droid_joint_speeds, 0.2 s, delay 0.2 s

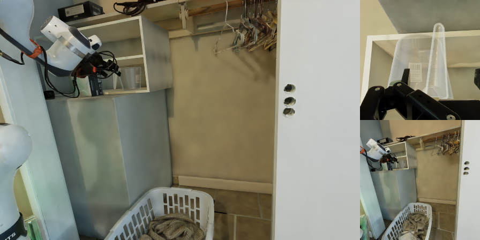R joints 52 -21 -19 -131 -53 161 55, 526 335 102, 78 29 -55, -34 94 0, 83. Camera 78 -592 60, 68 70 -22, 70 -71 -7

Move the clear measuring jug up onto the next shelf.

[-0.01, 0.05, -0.01, 0.02, -0.02, 0.04, 0.02, 0.05]
